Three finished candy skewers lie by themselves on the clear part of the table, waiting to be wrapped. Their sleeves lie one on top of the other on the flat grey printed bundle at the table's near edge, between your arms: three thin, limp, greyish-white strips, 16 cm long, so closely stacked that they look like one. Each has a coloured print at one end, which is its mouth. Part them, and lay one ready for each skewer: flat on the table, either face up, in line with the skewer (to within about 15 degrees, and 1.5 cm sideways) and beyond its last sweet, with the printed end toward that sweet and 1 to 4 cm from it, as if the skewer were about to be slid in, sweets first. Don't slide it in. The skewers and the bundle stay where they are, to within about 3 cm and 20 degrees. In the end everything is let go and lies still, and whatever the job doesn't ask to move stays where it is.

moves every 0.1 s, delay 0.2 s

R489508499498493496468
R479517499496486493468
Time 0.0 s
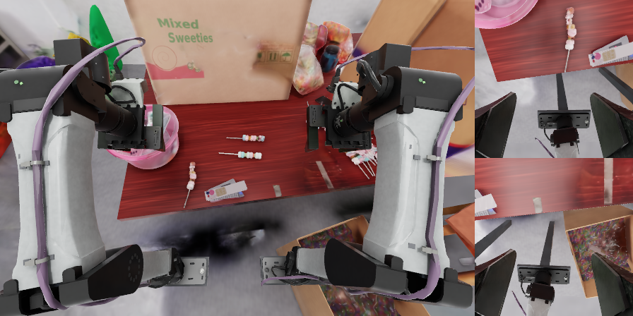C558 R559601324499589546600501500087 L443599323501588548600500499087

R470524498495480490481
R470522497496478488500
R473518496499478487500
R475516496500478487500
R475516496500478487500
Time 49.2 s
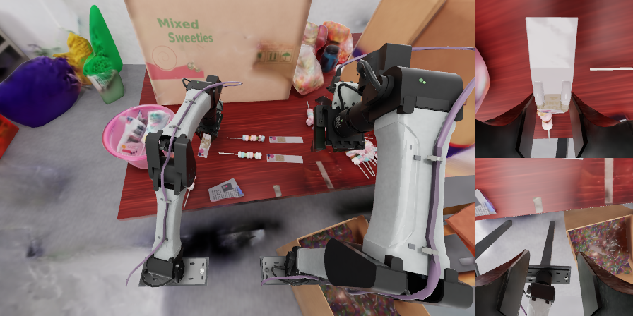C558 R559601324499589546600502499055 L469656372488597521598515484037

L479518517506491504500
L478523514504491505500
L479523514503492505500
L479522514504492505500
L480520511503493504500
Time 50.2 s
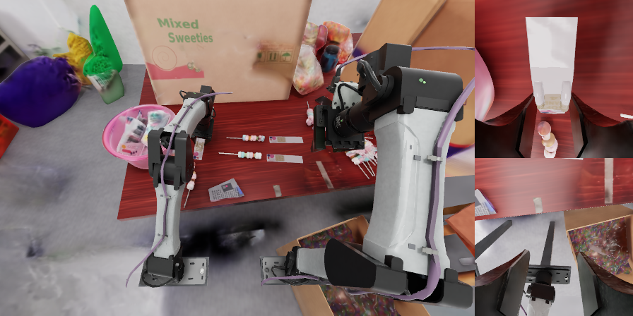C558 R559601324499589546600502499055 L461668377479595523597522496037

L483510507502495503500
L484509507502496504500
L486508506502496503500
L488507505501497503500
L489506504501497502500
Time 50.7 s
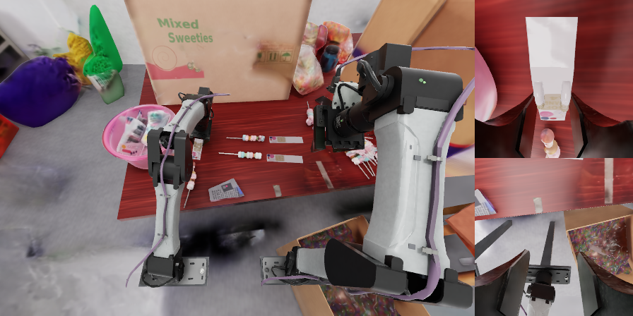C558 R559601324499589546600502499055 L458669378478595524597523497037

L489505504501497502500
L489504504501497502500
L489504504501497502500
L490504503501497502500
L494502503
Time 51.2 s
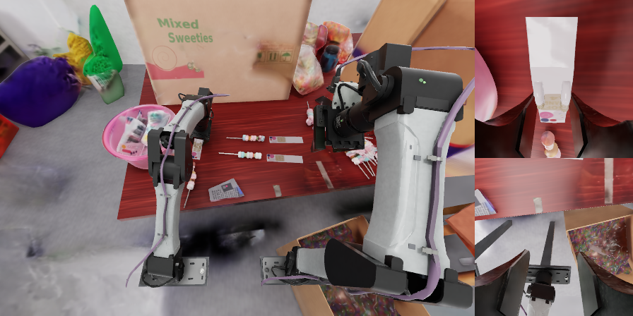C558 R559601324499589546600502499055 L458670378477594524597524498037

L498499502
L501499502
L502499501
L502499500
L502499500
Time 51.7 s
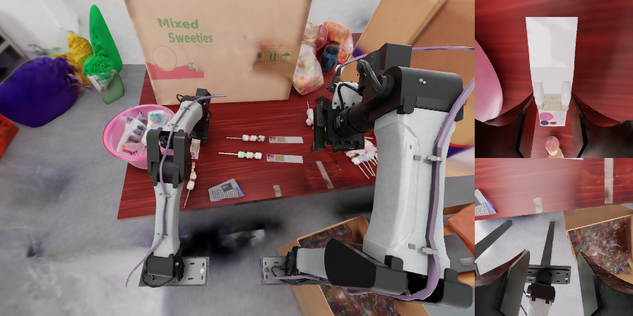C558 R559601324499589546600502499055 L455671379475594524597526500037

L502499500
hold
hold
L501499500500501500526
L500499500500500500526
L500499500500500500517
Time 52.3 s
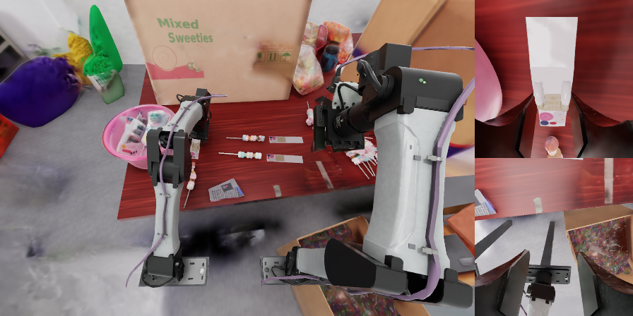C558 R559601324499589546600502499055 L455671379475594524597526501041

hold
hold
hold
L501497500500500500506
L501494500500500500506
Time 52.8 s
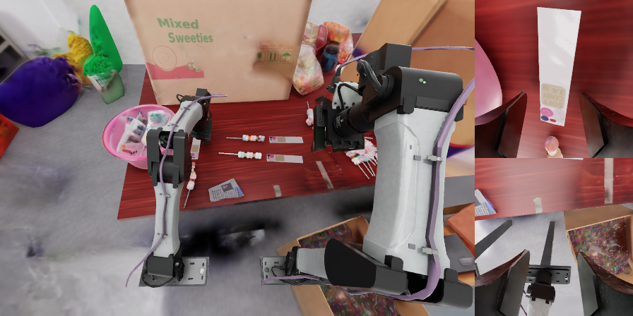C558 R559601324499589546600502499055 L455671379475594524597526501062

L502488499500500500507
L502482499
L506469494502501498506
L510458488504501496500
L510446474506502493500
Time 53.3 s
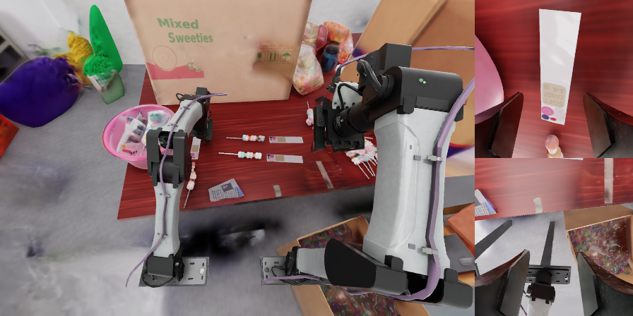C558 R559601324499589546600502499055 L455670380475594525597525501072

L510432465509502491500
L505426457512503488500
L501429457514503486500
L497437454513503485500
L493442454513503485500
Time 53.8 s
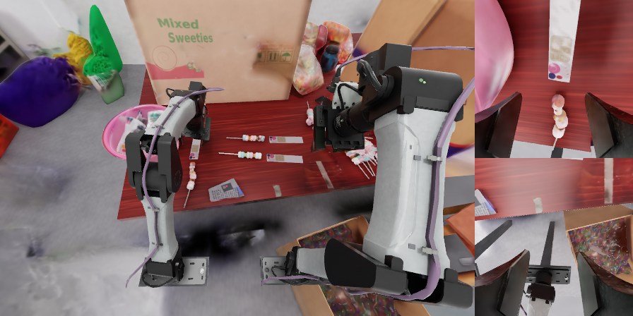C558 R559601324499589546600502499055 L456653366480594528598520501074

L492445453513504486500
L494445451513506486500
L500460468510507489500
L505477481505507492500
L509494491501507495500
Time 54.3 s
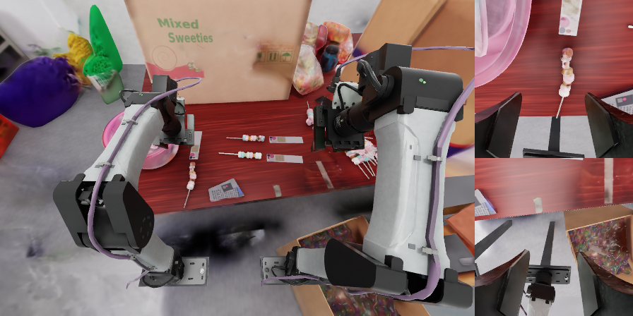C558 R559601324499589546600502499055 L450632348492590542600506506074

L509501492498506496500
L507501493499505497500
L507500493499505497500
L506499494499504497500
L504497496500503498500
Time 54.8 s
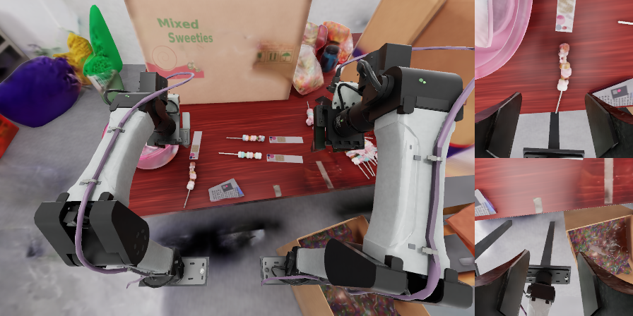C558 R559601324499589546600502499055 L450629345498590544600501503074

L502496498
L500495499
L499495499
L499496500
L499497500
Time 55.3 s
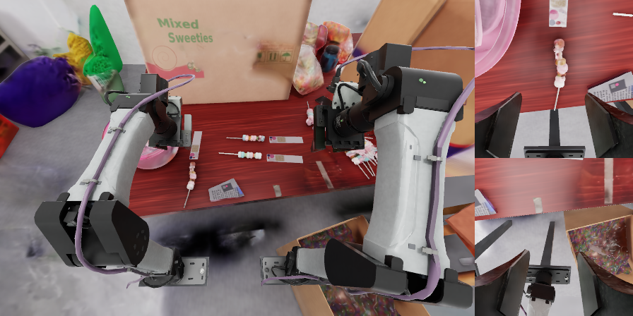C558 R559601324499589546600502499055 L452629344501590543600499500074

hold
hold
hold
hold
hold
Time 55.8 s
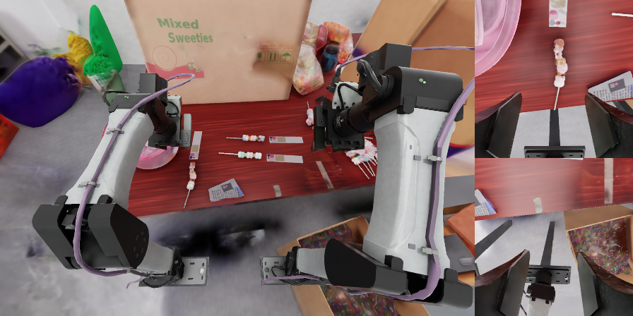C558 R559601324499589546600502499055 L452628344501590544600499500074

hold
hold
hold
hold
hold
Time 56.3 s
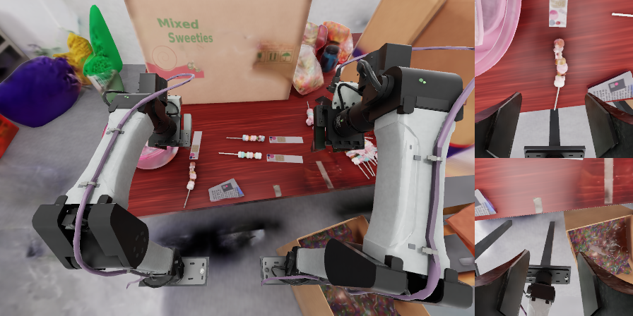C558 R559601324499589546600502499055 L452628344501590544600499500074

hold
hold
hold
hold
hold
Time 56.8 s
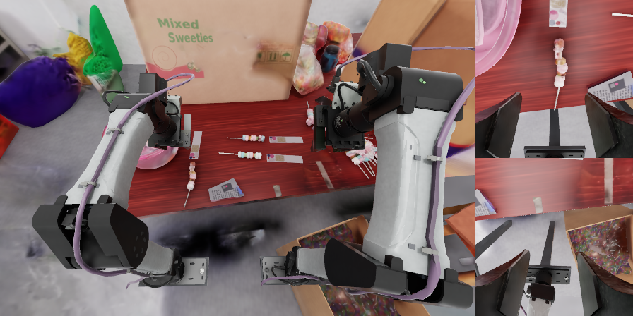C558 R559601324499589546600502499055 L451628344501590544600499500074

done
